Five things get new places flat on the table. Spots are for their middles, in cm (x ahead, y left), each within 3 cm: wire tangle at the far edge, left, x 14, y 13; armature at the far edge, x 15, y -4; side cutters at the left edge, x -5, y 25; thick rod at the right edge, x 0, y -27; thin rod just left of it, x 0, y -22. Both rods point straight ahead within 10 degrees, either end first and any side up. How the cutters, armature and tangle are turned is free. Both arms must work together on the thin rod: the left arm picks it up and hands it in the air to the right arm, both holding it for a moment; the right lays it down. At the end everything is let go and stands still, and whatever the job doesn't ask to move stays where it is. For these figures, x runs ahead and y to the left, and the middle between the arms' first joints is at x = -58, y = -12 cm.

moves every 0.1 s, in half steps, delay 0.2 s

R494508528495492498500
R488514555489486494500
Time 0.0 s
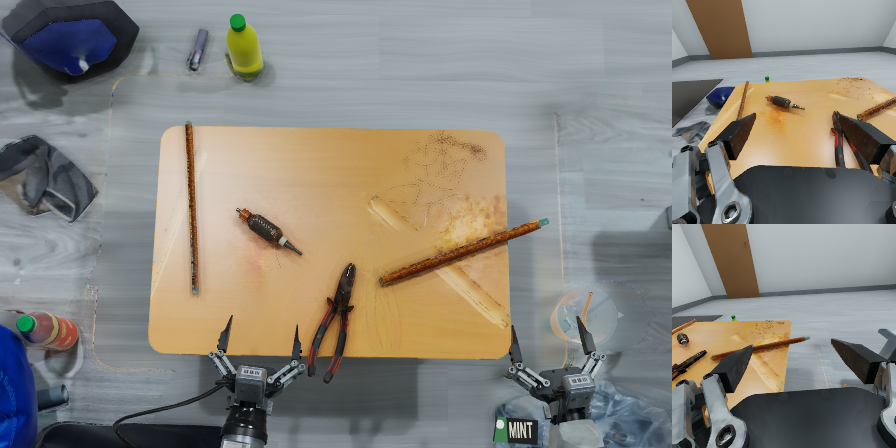C577 R575810284487522597599499513102e602790121 L467814284511526596599502488102e446792121

R492510570490484491500
R490512571491484493500
R490516571489484494493
R487516570489482494493
R488514572489482494485e554506606
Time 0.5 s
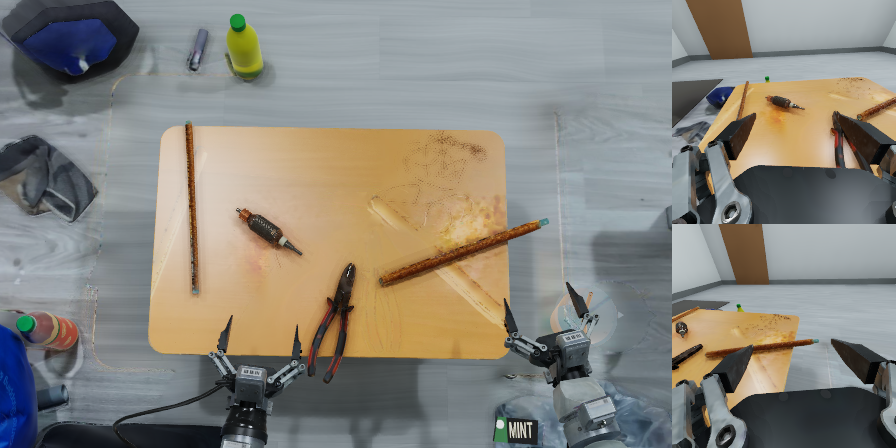C577 R572814297477532592596496526101e611798140 L467814284511526596599502488102e446792121

R490518571488484492489e554496607
R489518569488484492484
R487520568486482493489
R490520571486484493485
R493518572488484492490e537468608
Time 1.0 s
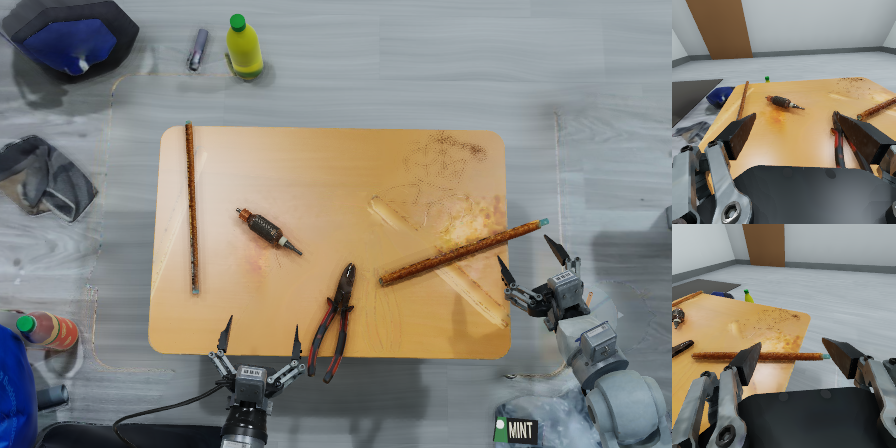C577 R568818315465544583591495542081e622799166 L467814284511526596599502488102e446792121

R489520569489484494484e537460608
R494522571488484492489
R489522569486482493484
R494520571486484493489
R496522571488486492486
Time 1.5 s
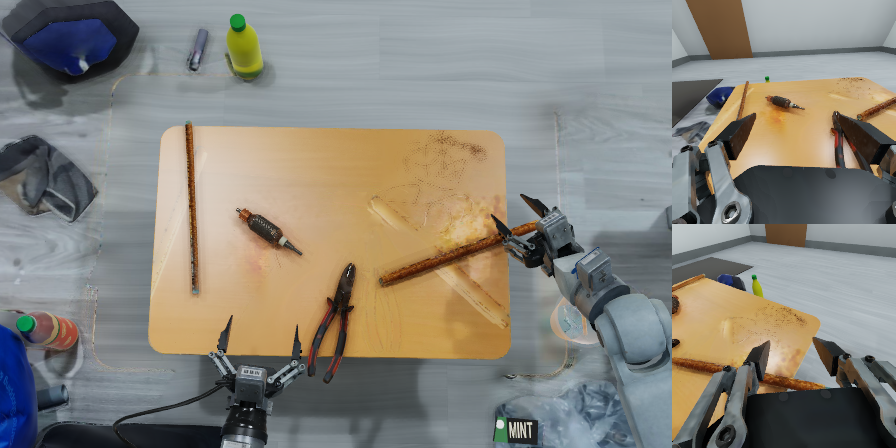C577 R564822332455555571582495556058e628792193 L467814284511526596599502488102e446792121

R492526570488484492491e495446604
R496518543491492495495e503456566
R502516538493494494500
R495522536491490495500
R493516542491490495500
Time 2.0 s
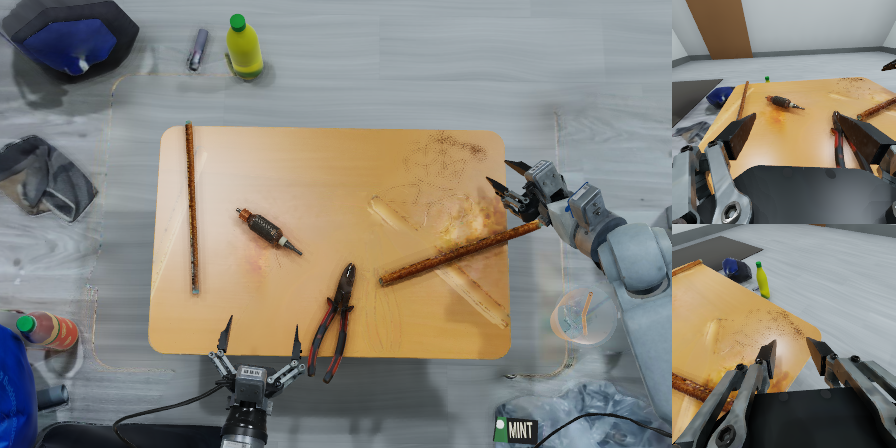C577 R562826347450563559575496567043e627782215 L467814284511526596599502488102e446792121

R500512526494496496500
R499512520495496498500
R494514517495494498500e489474532
R496510521e491474532
R500510517497496497500
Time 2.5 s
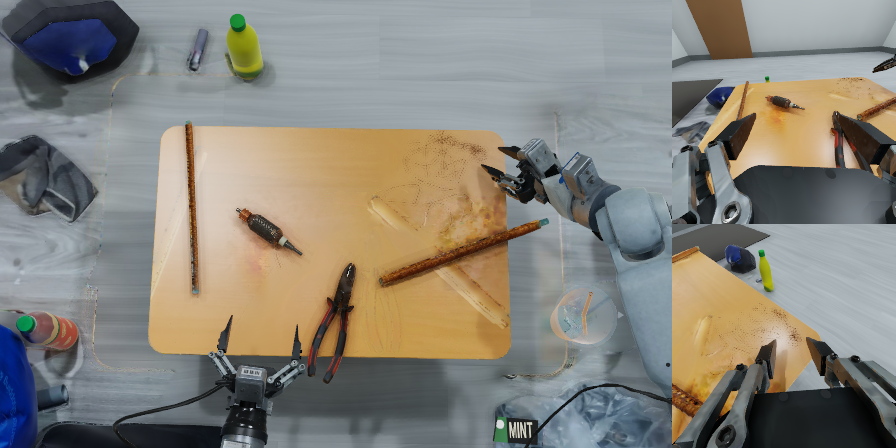C577 R560829353448568552570498572043e622776226 L467814284511526596599502488102e446792121

R499510513497496497500
R497508514497496499500
R496508512497496499500
R499510513
R499506509499498498500
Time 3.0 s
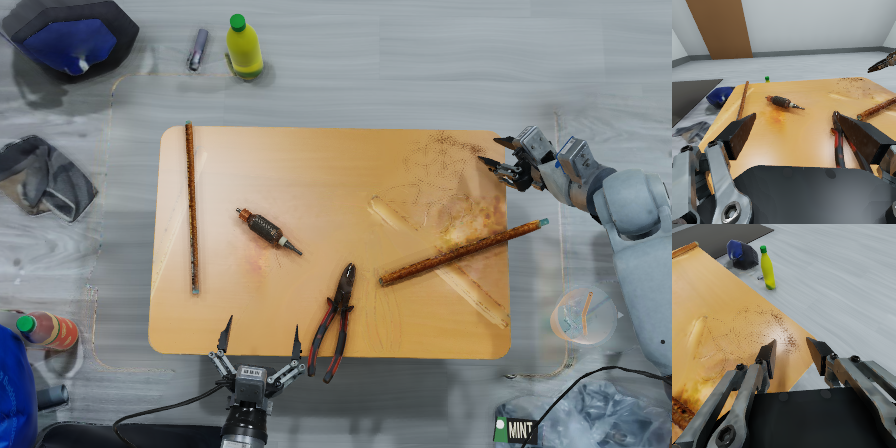C577 R559831357447570548567499574043e620772233 L467814284511526596599502488102e446792121

R498504501
hold
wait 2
R493522503499498498500
R485542506498494501500
R485546506
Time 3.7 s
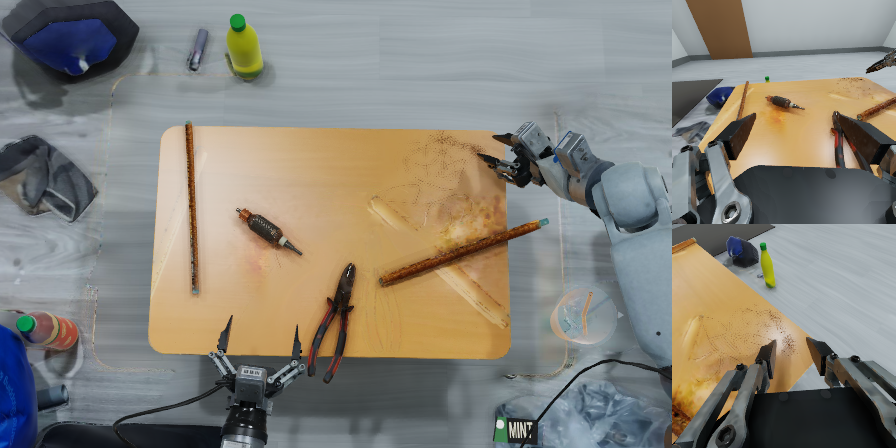C577 R559832359447570547566499575043e617771235 L467814284511526596599502488102e446792121

R497540508
R500520506499502498460
R501508502499502498460
R503500501500500500470
R500500500500500500490
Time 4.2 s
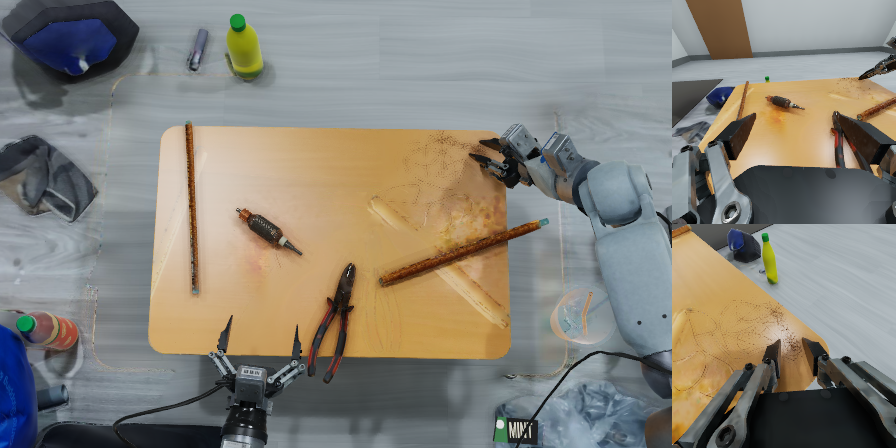C577 R556840360446571546564500577021e612771238 L467814284511526596599502488102e446792121

R502500499500500500489
R500500500500500500489
R500486500
R500470500
R499444503
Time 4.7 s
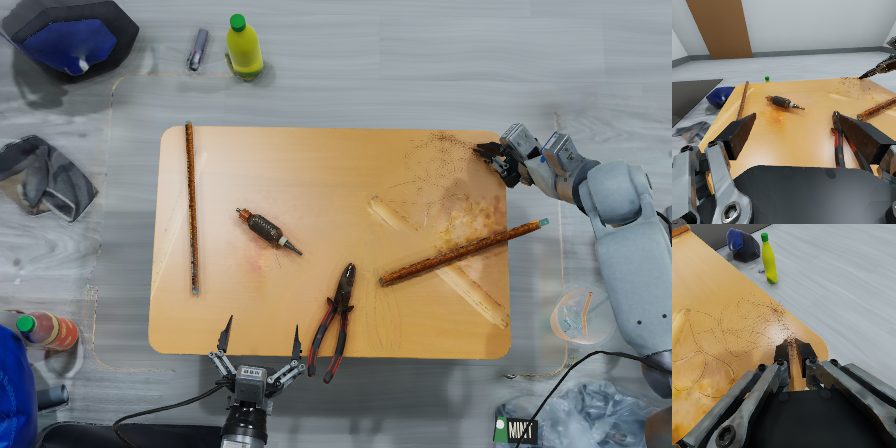C577 R556840360446571545564500577012e612771238 L467814284511526596599502488102e446792121

R499426503
R497448503
R496478502
hold
hold
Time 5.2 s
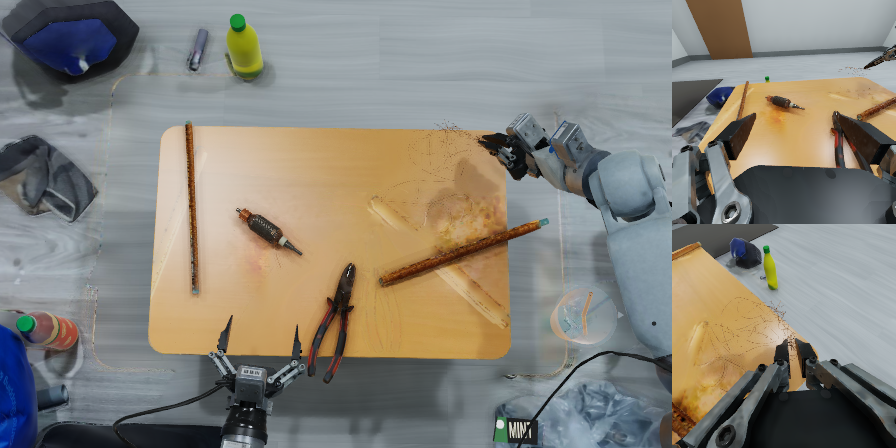C577 R557829361446571546564499577011e616768238 L467814284511526596599502488102e446792121

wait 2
R474490500501502502490
R447480498499504503490
R422474495500502504490
R421474496500502504490
R425480496
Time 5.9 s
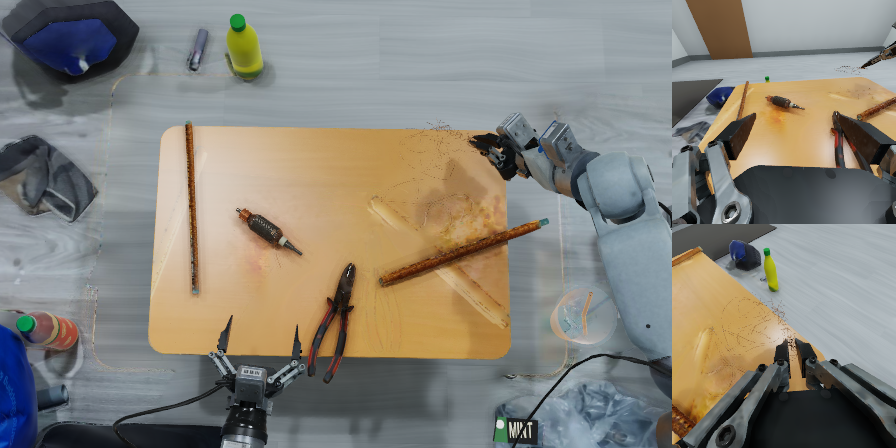C577 R550827360447571546566501575011e614770238 L467814284511526596599502488102e446792121

R425482496500502504490
R423486497500504504490
R424492494498504505490e484492513
R423494492e490478519
R431500495500502500490
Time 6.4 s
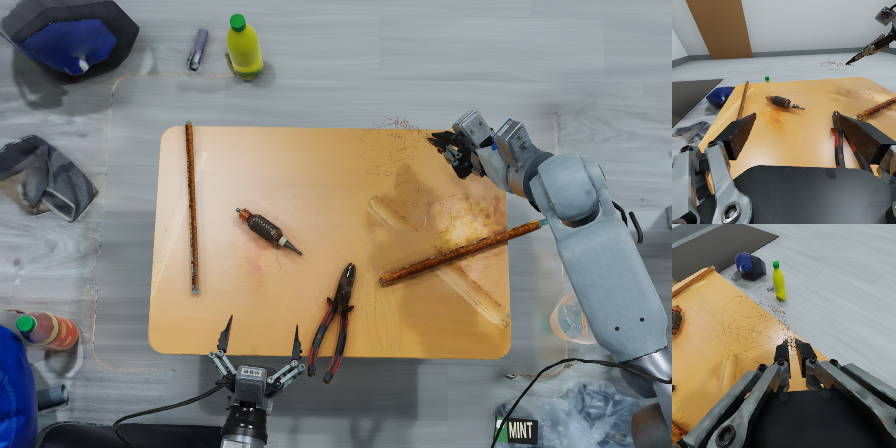C577 R532823359446569548569505572011e607772240 L467814284511526596599502488102e446792121

R427500495
R424500494499502503490
R425498496
R427500495498502501490
R429502494499504503490e464488519
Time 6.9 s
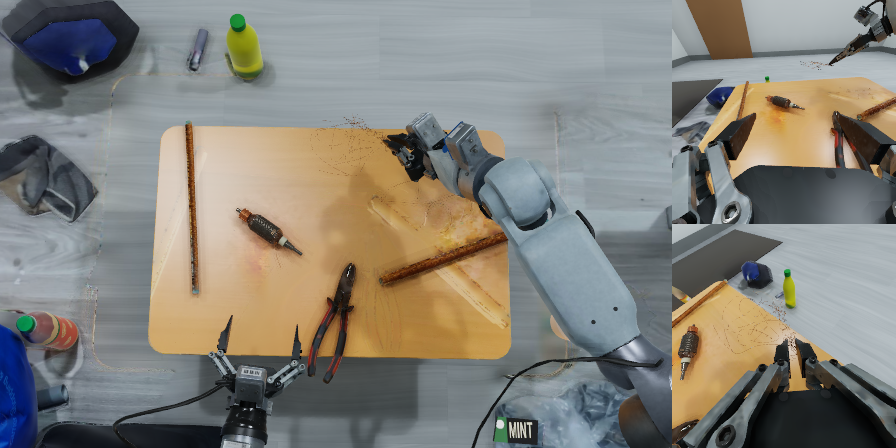C577 R513822358445568548571507570011e602769244 L467814284511526596599502488102e446792121

R430500498499504503490
R429502496
R428500497499504503490
R430500498500506504490
R429508496497504503493e457484517
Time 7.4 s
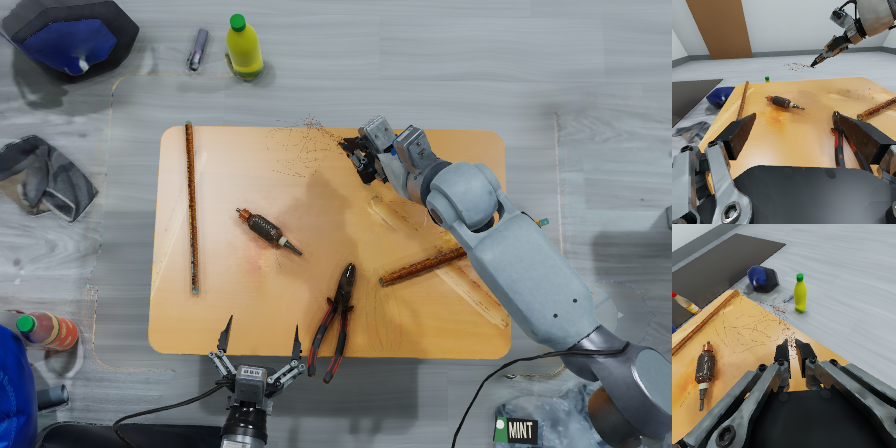C577 R495822357445568549573510568009e592768248 L467814284511526596599502488102e446792121

R432520497497504503493e458476519
R445526503500504500493
R469522498
R482530499
R486538503500502500493e483490507
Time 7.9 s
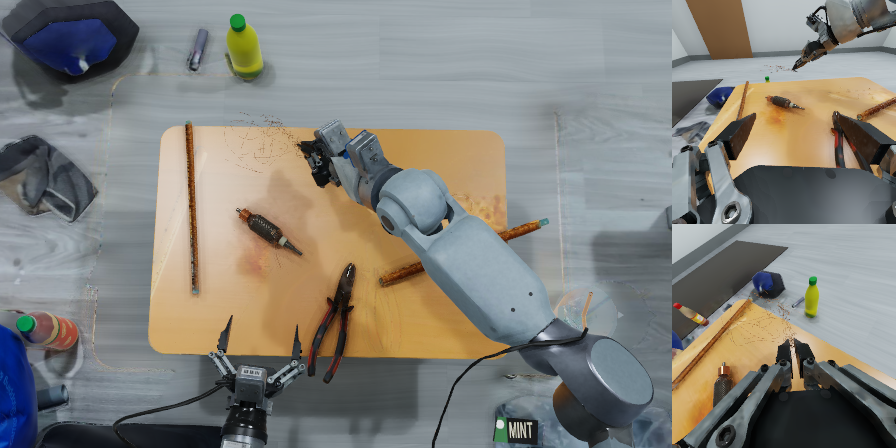C577 R478825356445566550575514565008e580767251 L467814284511526596599502488102e446792121

R481542497498502501493e481488508
R492528501
R499520503
R498520501
R500522500
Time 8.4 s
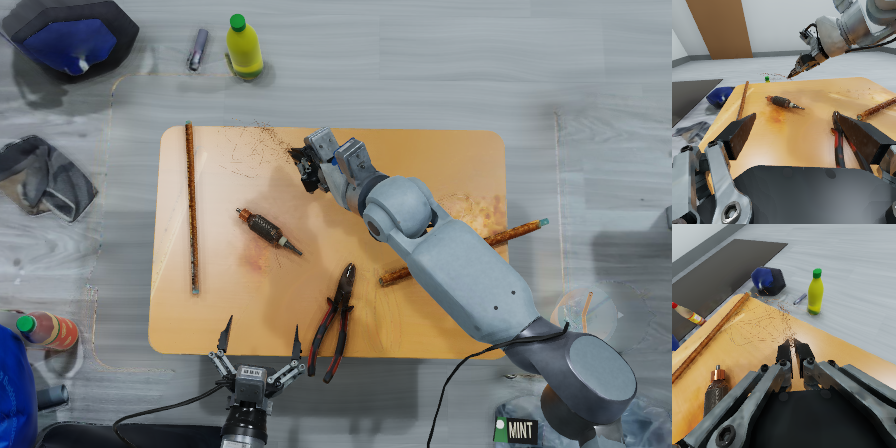C577 R474832356445566551576515564007e576766251 L467814284511526596599502488102e446792121

R499520498e496488506
R500518500e499484507
R503516503
R502514504
R497508499
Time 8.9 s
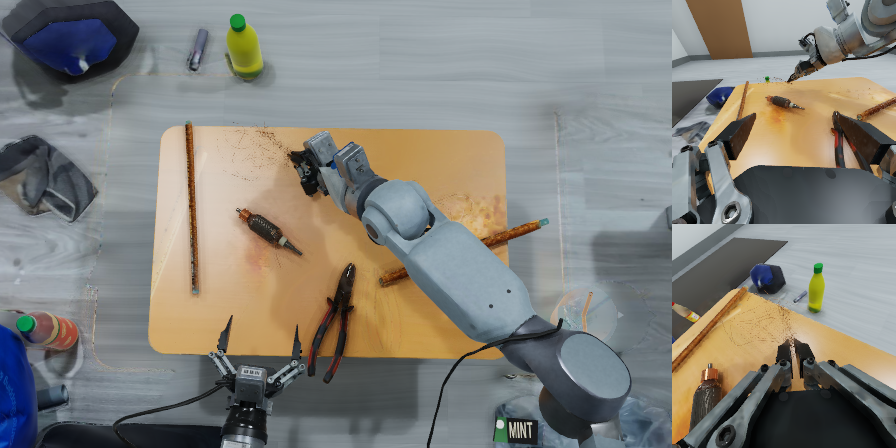C577 R474837356445566551576515563007e575765252 L467814284511526596599502488102e446792121

R499506498500500500524
R500504500500500500524
R500502500500500500519e500488506
R500502500500500500505e502488506
R503500503
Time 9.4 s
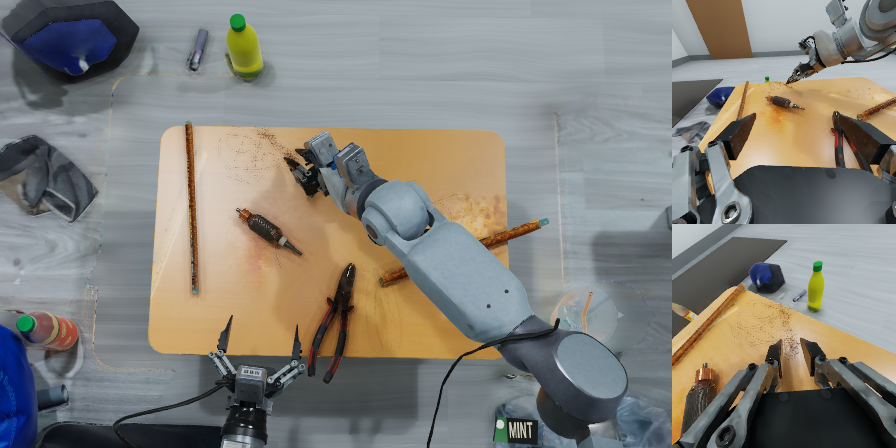C577 R474838356444566550576515563028e574765252 L467814284511526596599502488102e446792121

hold
hold
hold
hold
hold
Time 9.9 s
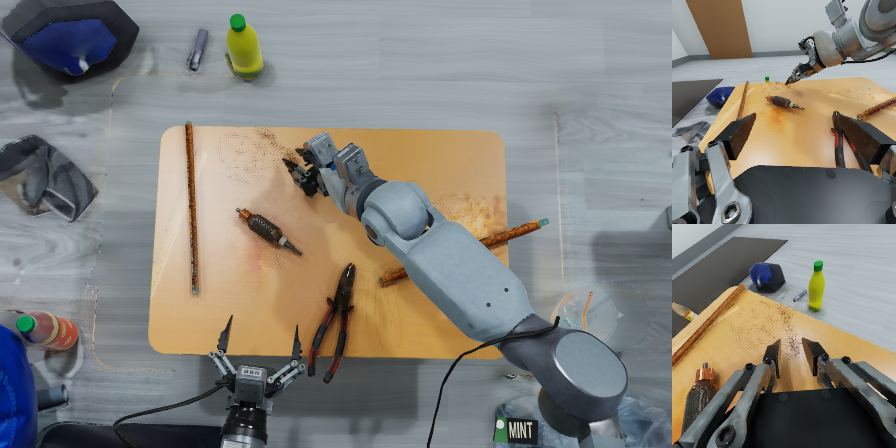C577 R474839356445566550576515564030e574764252 L467814284511526596599502488102e446792121

hold
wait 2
R505476496
R510452492
R512436487496512502500
R509436479491524504500
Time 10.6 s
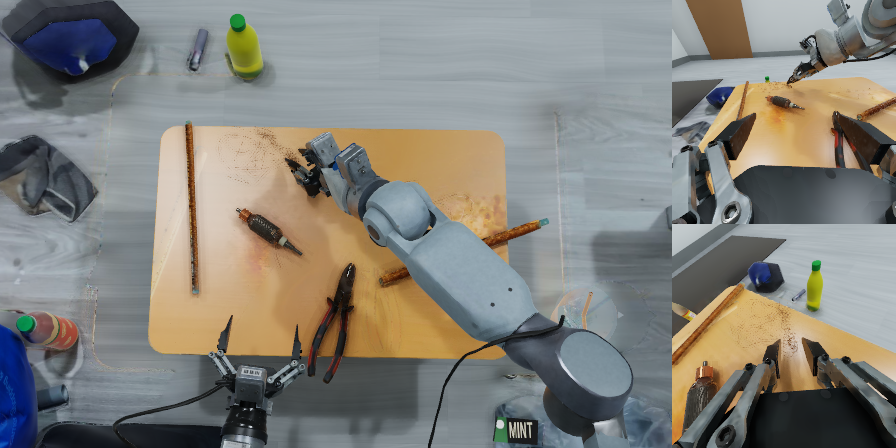C577 R475838356445567551576514563030e575764253 L467814284511526596599502488102e446792121

R512448467489528505500
R524460464488530503500e534494499
R533472465486532503500e533488502
R539474469489530500500
R540484465487530501500
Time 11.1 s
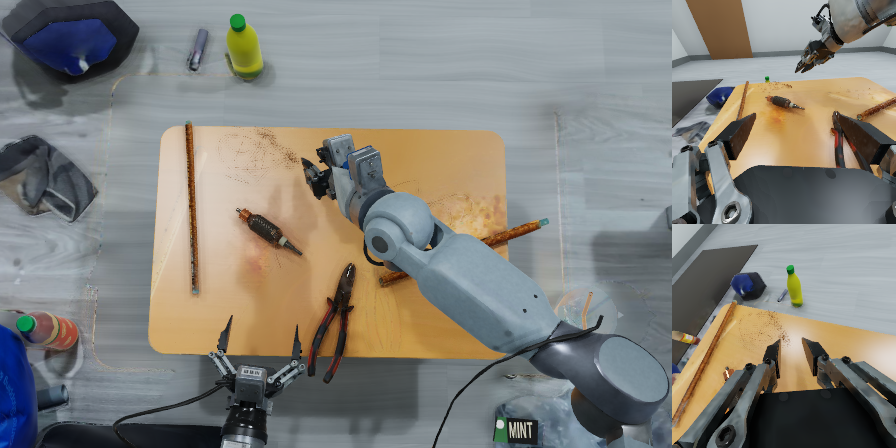C577 R484825351459572557590520539030e586764252 L467814284511526596599502488102e446792121

R541490464487532501500
R541494464488534503500e516502496
R542496466488532503500e516498498
R548496470488530498506
R545494467487532501506
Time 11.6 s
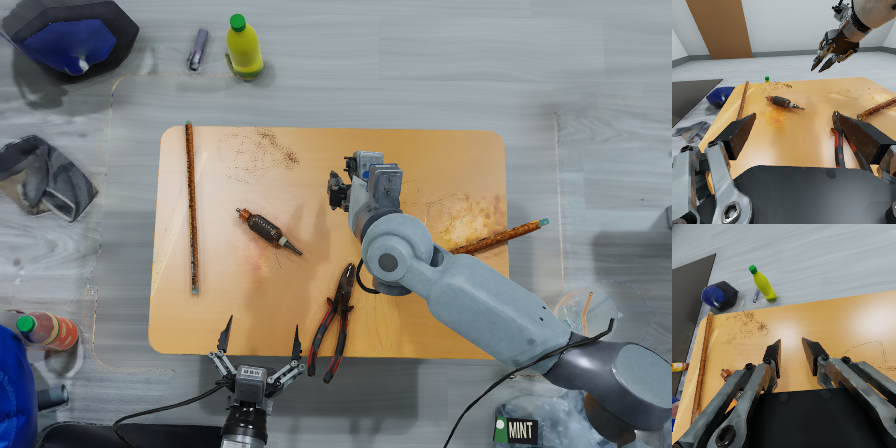C577 R498823343478579558597523506030e590765250 L467814284511526596599502488102e446792121

R543496467486534503507
R546498469486534503500
R546498469488534503505
R546498469487532501500e514480507
R546498469487532501500e516468513
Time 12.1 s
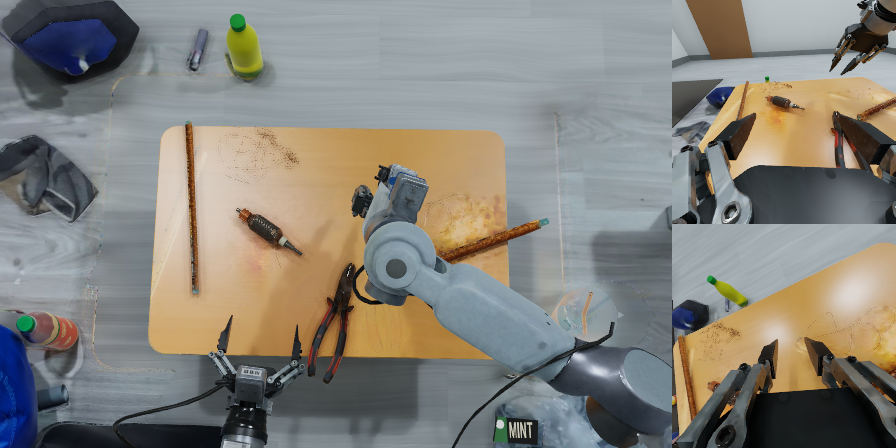C577 R512823335496585552594521472039e592767249 L467814284511526596599502488102e446792121

R555492476488534498500
R551498471487534501505
R547498472487534501505
R551496473489532500506e530410527
R558494479490532497500
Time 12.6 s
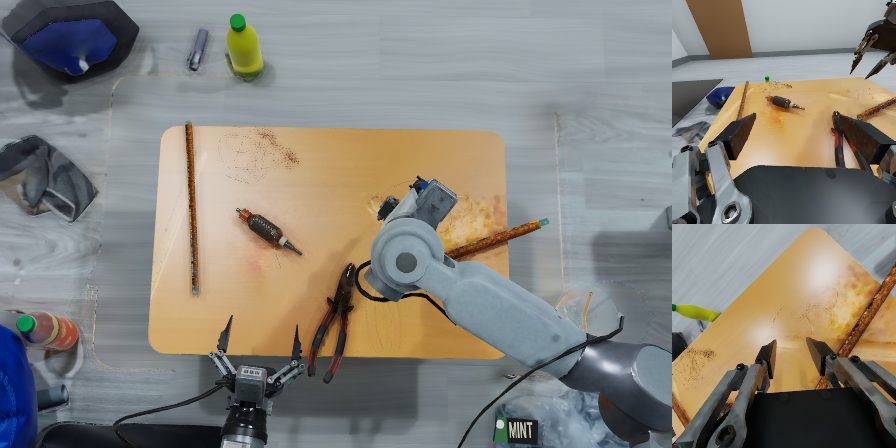C577 R525824326510592539579516441044e595761251 L467814284511526596599502488102e446792121

R560500478490534496500
R552504475488534498500e513438512
R535500490495518498500
R532502494497516497500
R529508482491520499500
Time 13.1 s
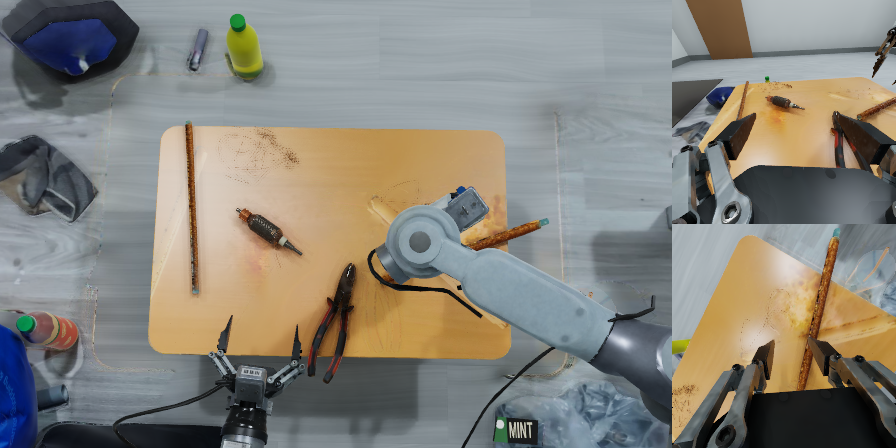C577 R538824319519595524558509419048e600744255 L467814284511526596599502488102e446792121

R535508486491520499500
R523502497497512499500
R516506496497510499500
R513508490496510500500
R515506494497510499500
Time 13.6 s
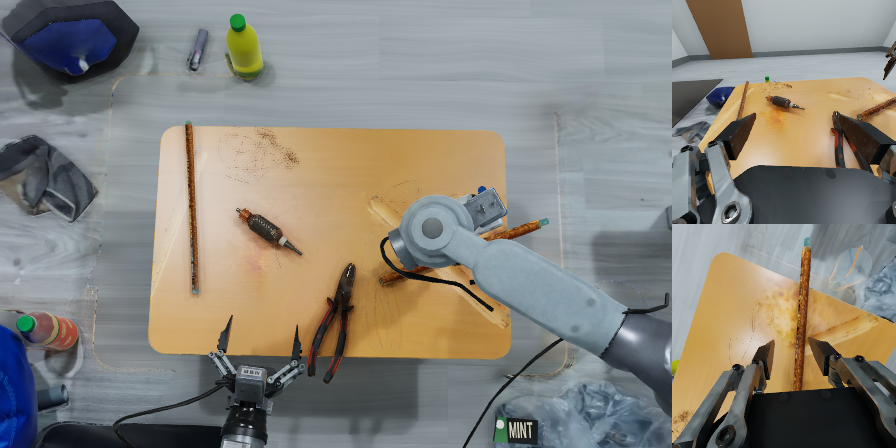C577 R544825316523596516546504411048e602739255 L467814284511526596599502488102e446792121

R513506495498510501500
R513506495496508502500
R512506493496508500500
R512506493497508499500
R507504497
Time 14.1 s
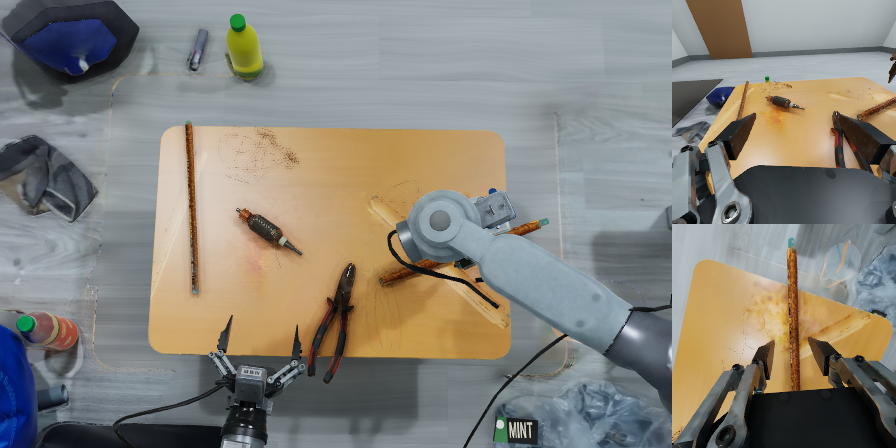C577 R547827314523597511539501408048e603738255 L467814284511526596599502488102e446792121

R504502498
hold
hold
hold
R500520500
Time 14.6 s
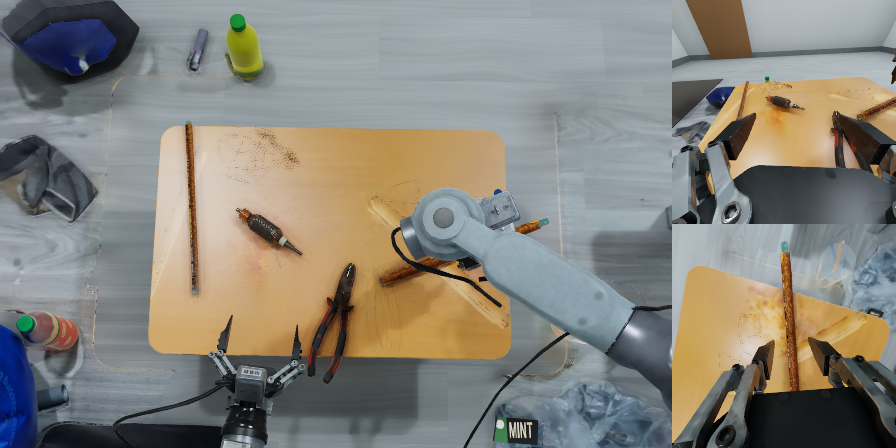C577 R549828314524597509535500406048e603738255 L467814284511526596599502488102e446792121

R504540498
R507550497
R506548500e495556489
R504538500e494556490
R495532493
R496512502498502501460
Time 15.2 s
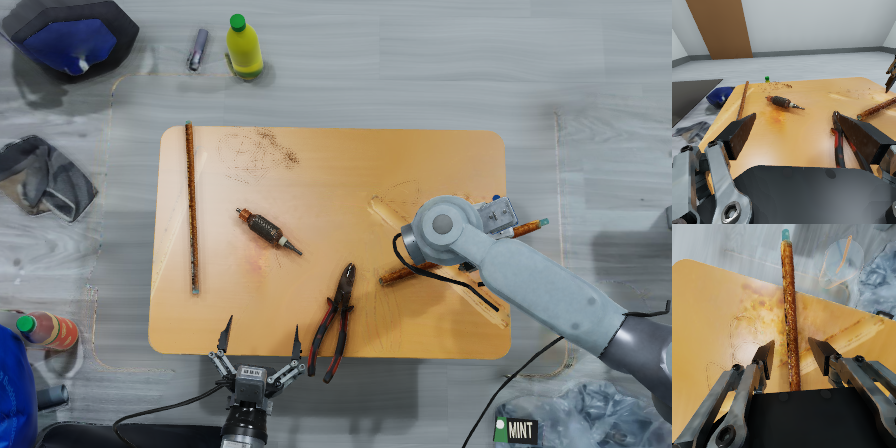C577 R551837314525596510536500407048e603745254 L467814284511526596599502488102e446792121

R497502503500502500460
R497498503500500500464
R498498501500500500482
R498498501500500500482
R498498501501500502482
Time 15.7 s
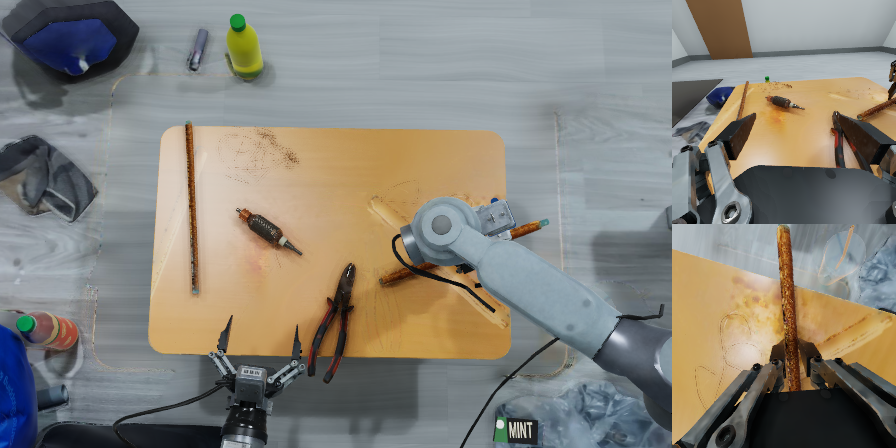C577 R551840313525597508535499406019e603748253 L467814284511526596599502488102e446792121

R498484501
R498470501
R499446503
R500428504
R505452507
R504484505
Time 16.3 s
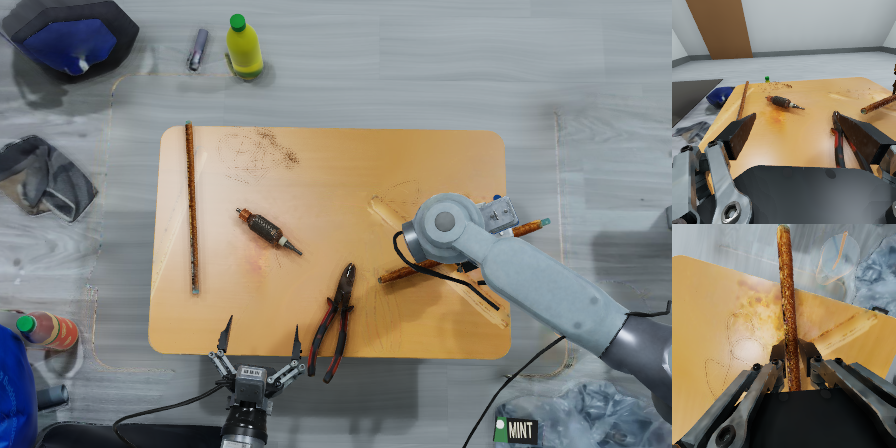C577 R550835313524597508535499406019e603745254 L467814284511526596599502488102e446792121

R505504496
hold
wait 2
R508498503499484498490
R514496507499468498490
R517494510500464500490
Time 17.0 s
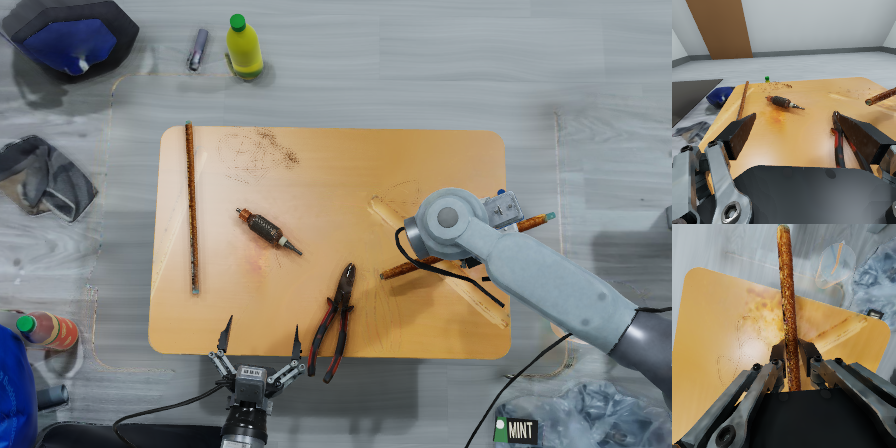C577 R551828314524597509535500406019e604739255 L467814284511526596599502488102e446792121

R515492511501464502490e534518482
R515494509502464499490e532522483
R510498504499466503490
R509498507499464503490
R515496511500464500490
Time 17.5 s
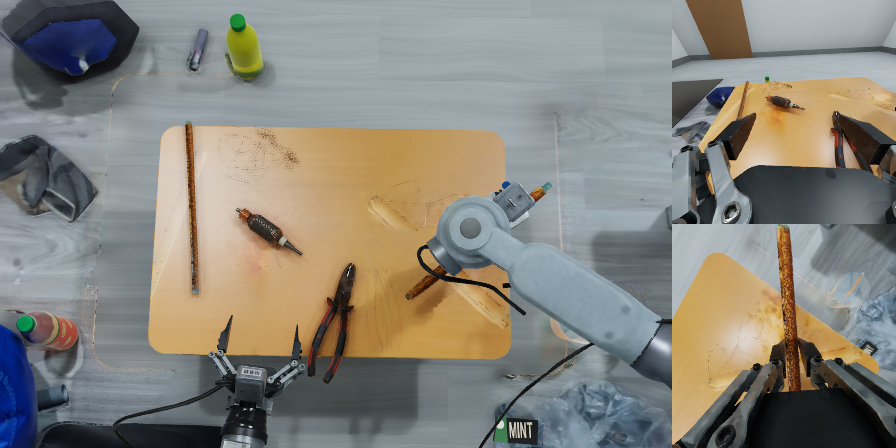C577 R555827316521596516562499422019e611740251 L467814284511526596599502488102e446792121

R513500510502464499490
R514504507502464499490
R513510506500464500490e527510482
R509514505500464500490e524512484
R501518502499464503490
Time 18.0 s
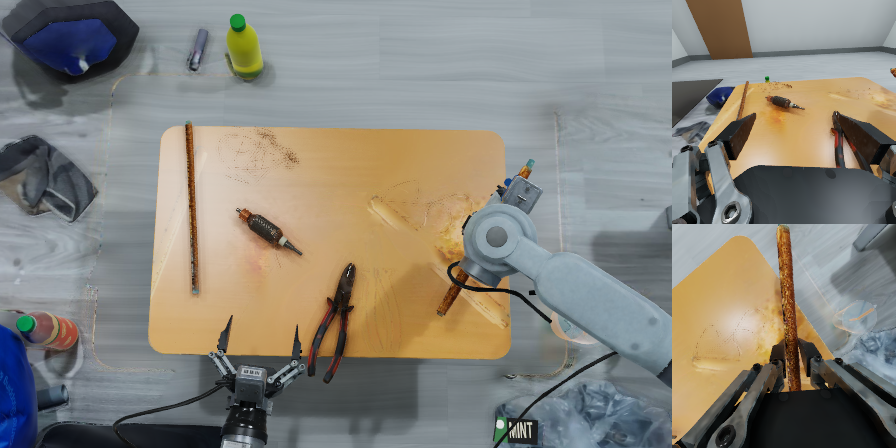C577 R559828318514597522587499450019e619739247 L467814284511526596599502488102e446792121

R503516501501464502490
R504518500500466500490
R503520497499466498490
R500520500500464500490
R502520499500466500490
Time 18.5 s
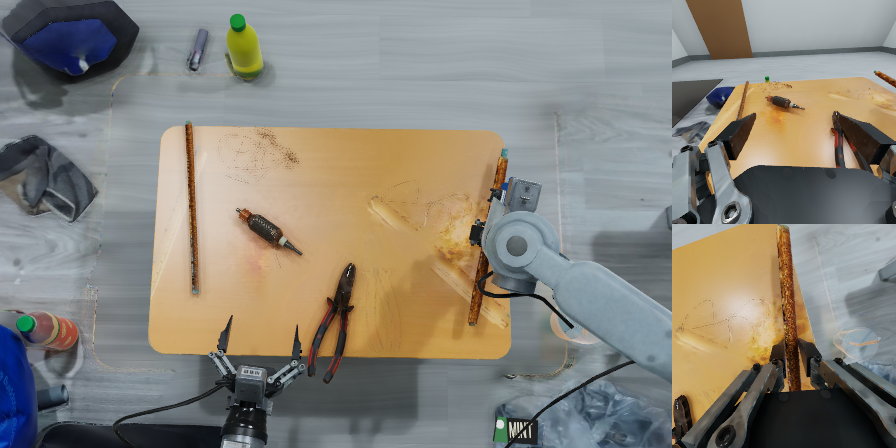C577 R559833319505597525598500482019e624741244 L467814284511526596599502488102e446792121

R504518498500482500490
R503516497
R502512499e494484507
R503514501e493480509
R502510506
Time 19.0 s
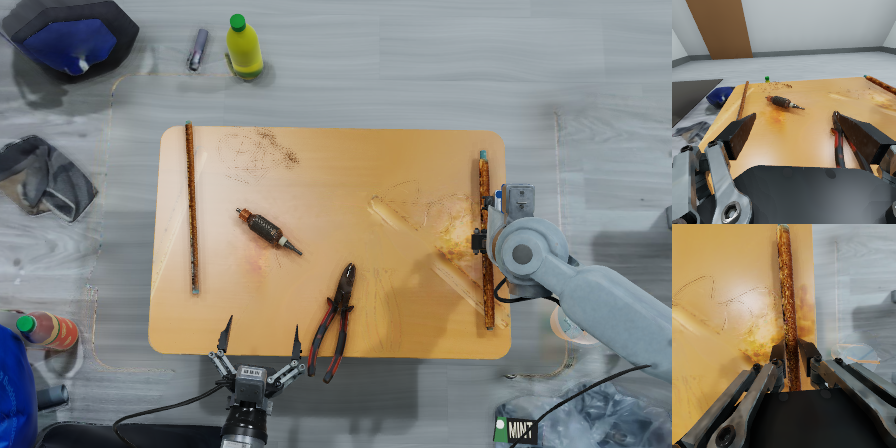C577 R559837319500597526600500500019e626741242 L467814284511526596599502488102e446792121

R502510504
R499506503500500500520
R500504500500500500520e494482507
R498500501500500500517e494482507
R503498501499500498505
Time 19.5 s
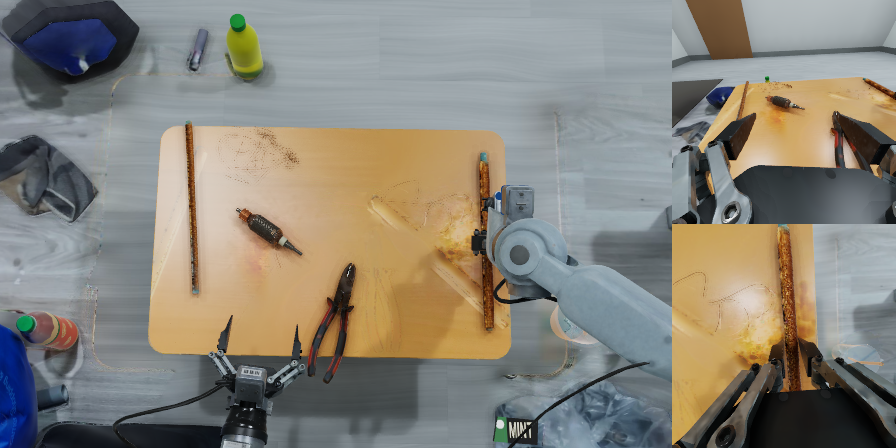C577 R560840319500597526600500500027e626739243 L467814284511526596599502488102e446792121

hold
hold
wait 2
R499470498
R498442496
R483428500508490503500
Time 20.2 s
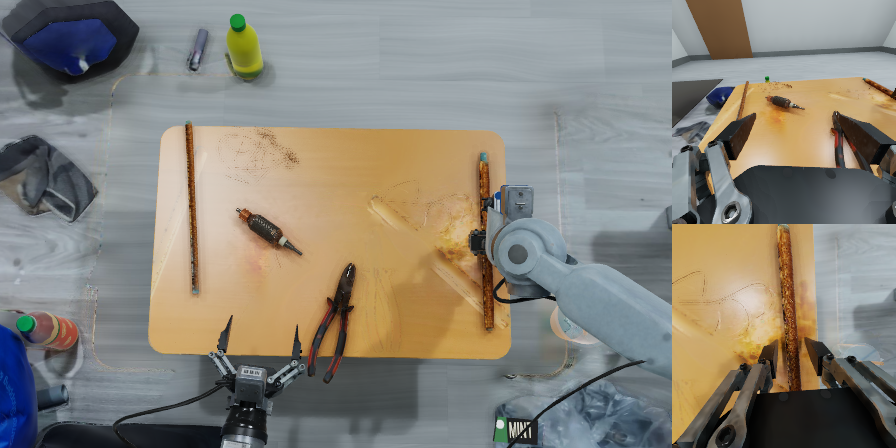C577 R560839319501597525600499500038e625736244 L467814284511526596599502488102e446792121

R469432498510482504500
R449452492509480505500
R435466498511480506500
R426482498509478507500e484484513
R423490497509480507500e477482518
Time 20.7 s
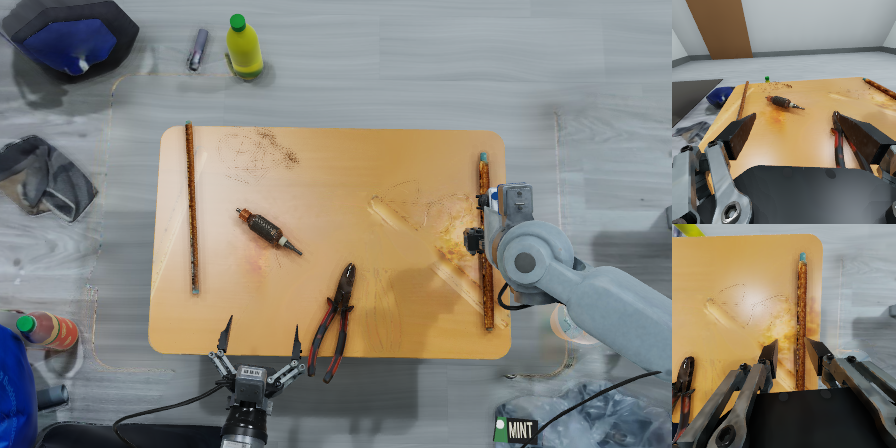C577 R553825319495595531599502511038e627731243 L467814284511526596599502488102e446792121

R430496498510480504500
R429502496510480503500
R427502495508480503506
R426504493509480505506
R429504496509480505508
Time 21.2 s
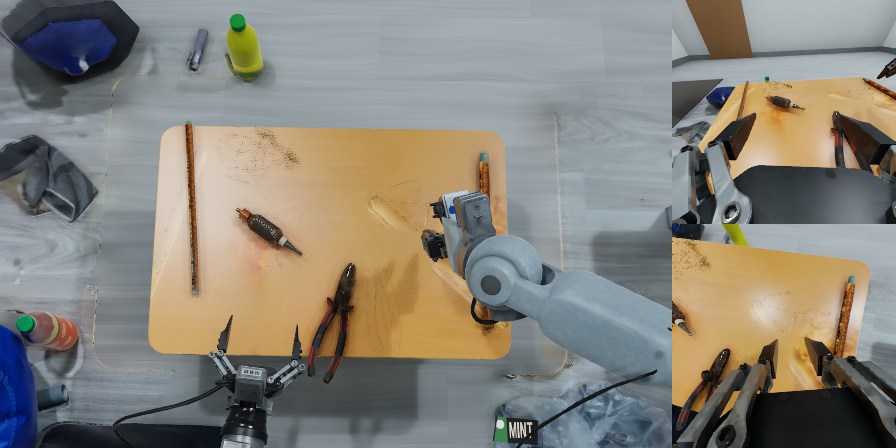C577 R534822319484591539596505529039e622729246 L467814284511526596599502488102e446792121

R427504495509480505505e467488520
R428502499509482505507e465484521
R434500503510482504505
R432500504510482504506
R430504498508480503500
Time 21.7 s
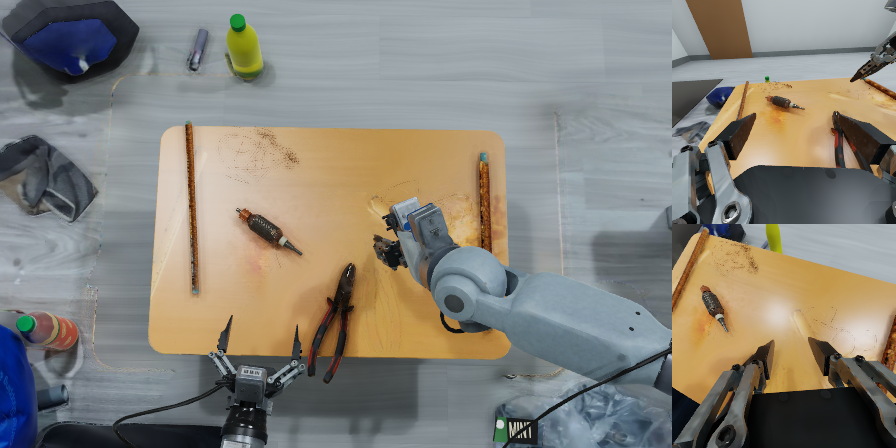C577 R514822319472586543588506547050e614729251 L467814284511526596599502488102e446792121

R430504498509480505506
R434504501509482505505
R434506501508482503506e459494517
R431504500509482505500e455494516
R435504505510482504500
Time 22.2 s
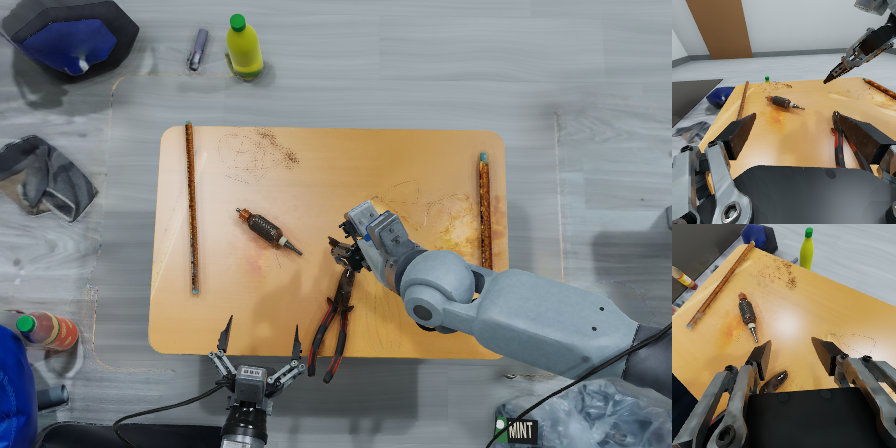C577 R495822319460580544578505562058e606731255 L467814284511526596599502488102e446792121

R436508507510482503500
R462508502505490502500
R468510502505492502500
R464512506505490502500
R459514499505488502500
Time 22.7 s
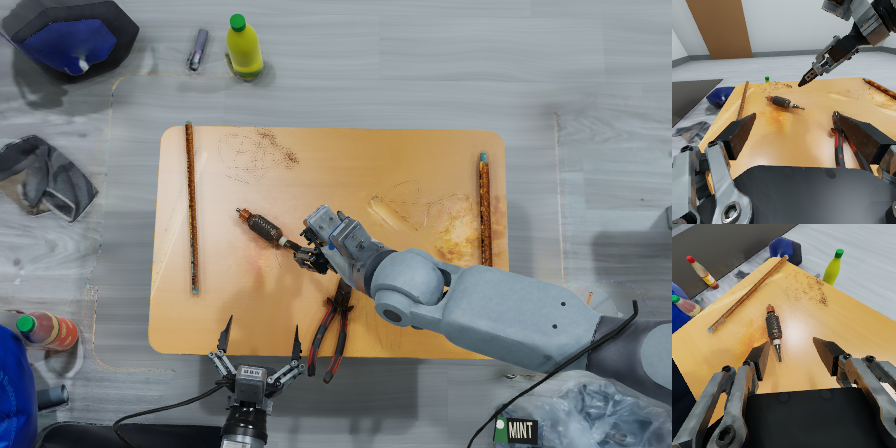C577 R479822320450575543568502573061e596731258 L467814284511526596599502488102e446792121

R480508504503494501500
R486512503503496501500
R482510503503494501500
R482514499503494501500
R486510503e493522499
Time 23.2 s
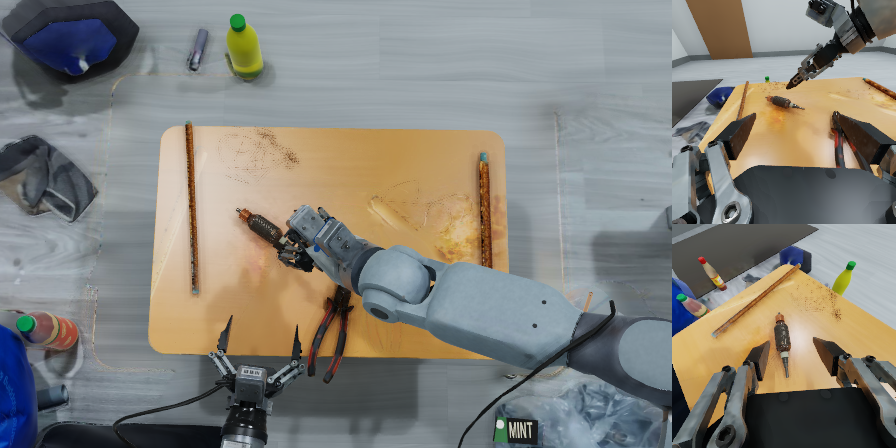C577 R472824321446572542562501579061e591733259 L467814284511526596599502488102e446792121

R490510502500498500500e495524498
R486506502501496502500
R486504503
R487506501503496501500
R491506499
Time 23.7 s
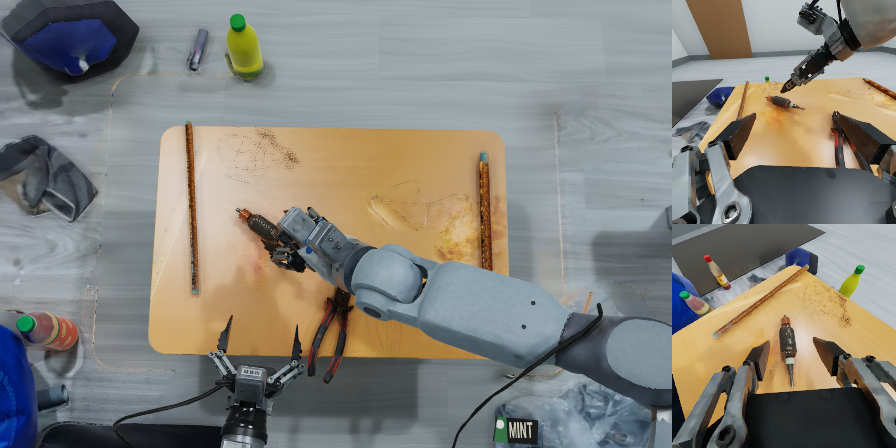C577 R468826321443571542559500581061e589736259 L467814284511526596599502488102e446792121

R500506500
hold
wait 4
R493520503
R484540509498498501500
R482552509
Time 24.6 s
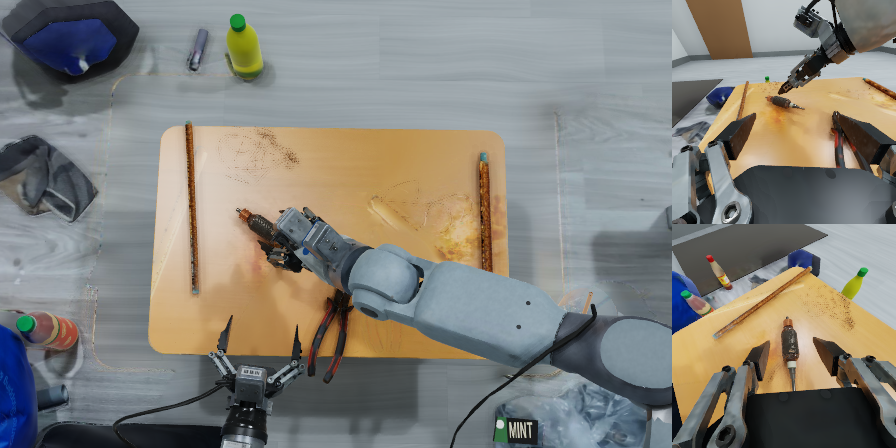C577 R466827321442570542558499582061e587738259 L467814284511526596599502488102e446792121

R487550516e475548493
R490542513e482546492
R490532506
R492512507500500500460
R498500505500500500460
